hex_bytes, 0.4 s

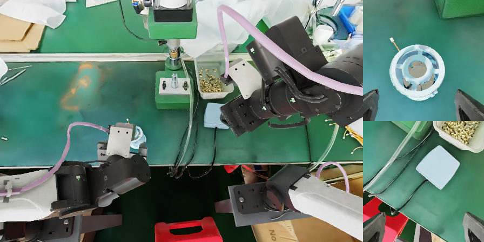R 135 392 211, -22 92 33, 82 0 57, 72. L -135 521 171, 10 65 75, 99 0 -13, 70. Camera 580, 1 90 43, 100 -2 0

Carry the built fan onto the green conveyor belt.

80180680180080080030F7FD7FD8018017FF80234F
